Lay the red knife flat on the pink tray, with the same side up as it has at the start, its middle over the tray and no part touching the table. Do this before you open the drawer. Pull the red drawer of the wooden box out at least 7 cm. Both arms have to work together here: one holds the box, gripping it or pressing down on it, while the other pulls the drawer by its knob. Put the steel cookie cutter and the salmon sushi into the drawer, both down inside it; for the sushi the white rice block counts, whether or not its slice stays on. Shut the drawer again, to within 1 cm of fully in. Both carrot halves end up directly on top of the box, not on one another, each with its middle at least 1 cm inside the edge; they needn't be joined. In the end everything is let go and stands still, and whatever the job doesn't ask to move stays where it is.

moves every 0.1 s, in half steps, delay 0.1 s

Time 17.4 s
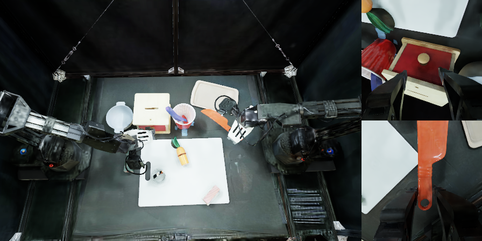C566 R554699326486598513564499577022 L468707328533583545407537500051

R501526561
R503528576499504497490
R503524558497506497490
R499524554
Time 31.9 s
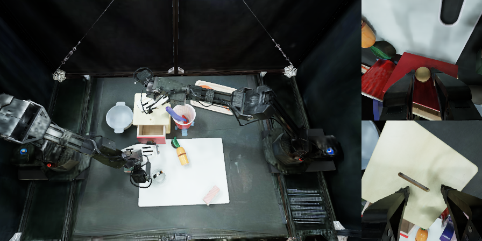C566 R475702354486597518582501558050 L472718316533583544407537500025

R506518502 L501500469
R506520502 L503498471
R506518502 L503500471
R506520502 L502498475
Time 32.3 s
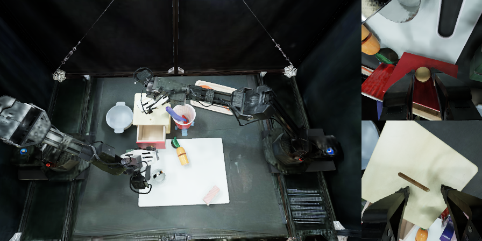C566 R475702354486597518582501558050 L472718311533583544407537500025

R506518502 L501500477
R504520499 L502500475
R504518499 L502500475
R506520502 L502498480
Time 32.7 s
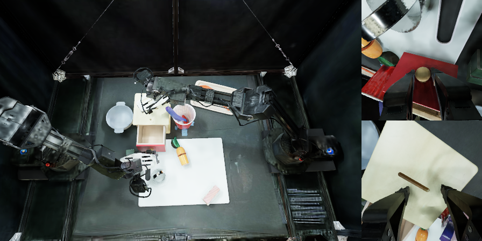C566 R475702354486597518582501558050 L472718308533583544407537500025

R506520502 L502498486
R506520502 L502500492
R504520499 L502500492
R504520499 L502498492
R506520502 L502500494
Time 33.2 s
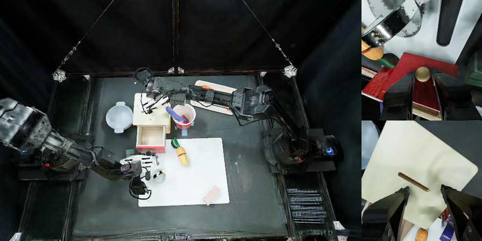C566 R475702354486597519582501558050 L472718307533583544407537500025

R506520502 L501498496
R506520502 L501500496
R504520499
R504520499
R506520502
R506520502
R506520502
R506520502
R504520499
R504520499 L501498498500500500526
R506520502 L501498498500500500526
R506520502 L501498498502502501522
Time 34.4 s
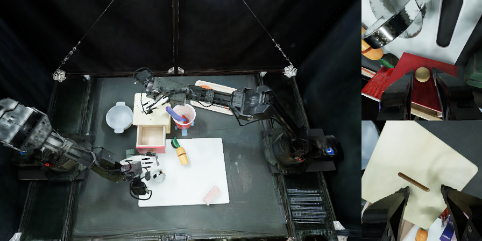C566 R475702354486597519582501558049 L472718306533583544407537498028

R506520502 L501498504
R506520502 L500498506
R504520499 L500500506
R504520499 L500500506
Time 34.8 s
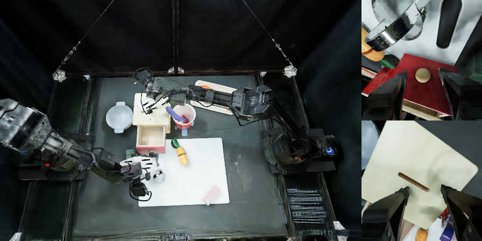C566 R475702354486597519582501558049 L472718305533583544407538499050

R506492502 L493476496
R506462502 L485452483
R509436492498488493500 L486444477497510503500
R509416484499474496500 L488452473493522508500
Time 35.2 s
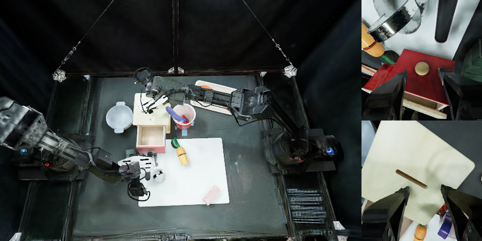C566 R477700353490598517582498558049 L470714305532583545407536500050

R510430482501474498500 L493468483493522508500
R517436468501472498500 L492474485493522510500
R524428451502468501500 L490476486493524510500
R525432447502470501500 L491478489493522508500
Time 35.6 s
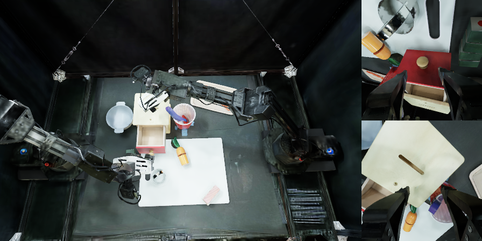C566 R480692350492599515572495569049 L468708301533587537406530514050

R530444440500468500500 L488480486493522508500
R538454434499466497500 L484484484494526511500
R535460444501470498500 L483486486494524511500
R535466438501468498500 L481492488493524510500
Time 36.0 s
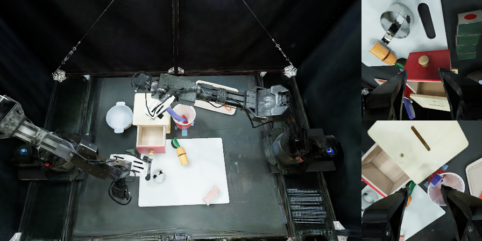C566 R486685340492599514558493581049 L467704298533590529408525529050

R540474433501466498500 L480492485493526510500
R536476440501470498500 L481496488495524509500
R537482436499468497500 L479496487493524508500
R540490435499466497500 L479496487493526508500
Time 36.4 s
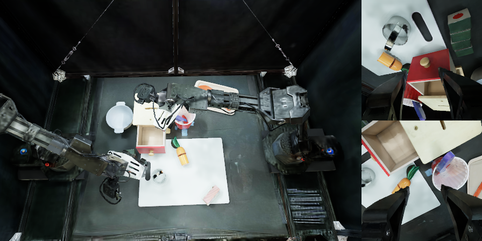C566 R493682330493599512542492590049 L465701295533592521413521544050

R536492440498470499500 L480496490493524508500
R535498436498468499500 L479498487494524506500
R538506434499466497500 L480498485494528506500
R533506441499470497500 L481500488494524506500
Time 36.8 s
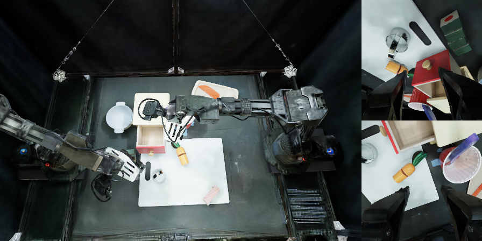C566 R499683319494599510524492597049 L462700293532594513421519558050

R536512438499468497500 L481500488494524506500
R537520436499466497500 L479498487494528506500
R533518443498468499500 L481500488494524506500
R533524441496468499500 L481500488492524506500
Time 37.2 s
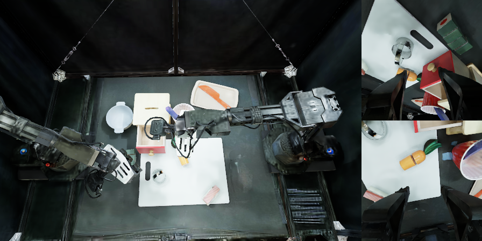C566 R506686309495600509506492599049 L460698290532595505433519571050

R536528440497466497500 L479500487492528504500
R530526445499470497500 L480500490492524504500
R533528441499468497500 L484502491494518505500
R534532439496466499500 L484504491494516505500
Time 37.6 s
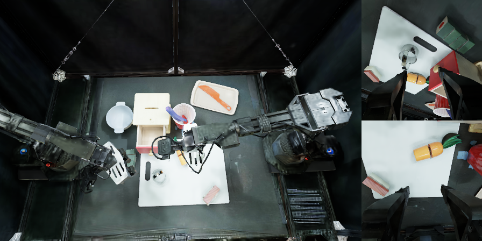C566 R512691300496600507487493599049 L458696288531595497445521581050

R532530447496468499500 L485506493497514503500
R532532445497468497500 L488508498497506503500
R535536442497466497500 L492510499
R530532446497470497500 L493510502
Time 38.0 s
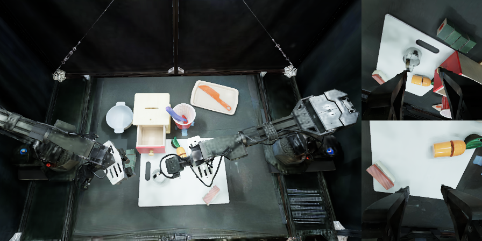C566 R518697291497600505469495595049 L457696287530595493452522585050

R533534443496468499500 L494510500
R535536442496466499500 L494510500
R532532447496468499500 L496508501
R529530448496470499500 L497504501
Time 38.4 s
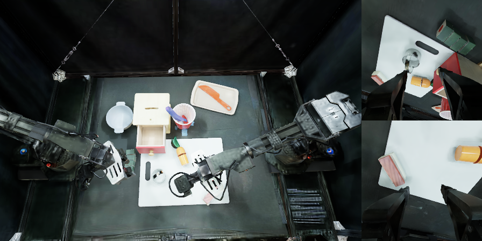C566 R524704281498600503452497587049 L456696287530595493451522584050

R525530453496474499500 L497504501
R524526457498476499500 L497504501
R520524462499480497500
R515520473499484497500
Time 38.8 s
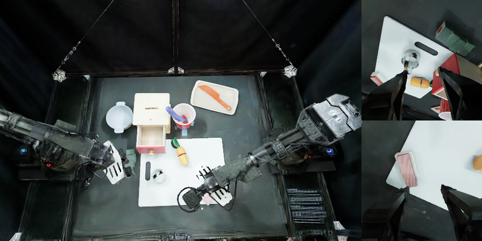C566 R529708274498600501440498580049 L456697287529595492451522584050

R511518478499486497500
R510518480499488497500
R512518481499488497500
R510518482499490497500
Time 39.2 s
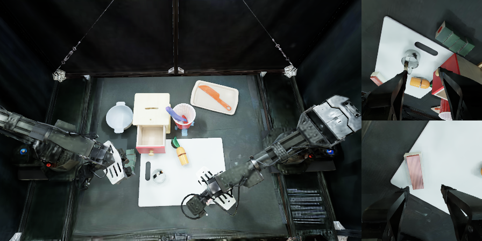C566 R531710271498600500434499575049 L456697287529595493451522584050

R511518485501490496500
R512518483501490496500
R509516484499490497500
R506512489499492497500
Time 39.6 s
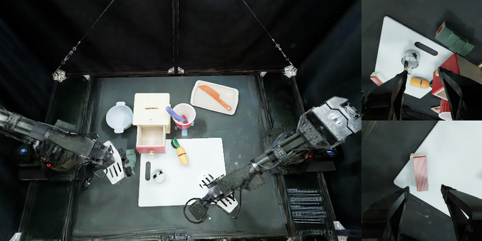C566 R532711268499600499431499573049 L456697287529595493451522584050

R504510493
R504510495
R504508495
R504508495
R504508495
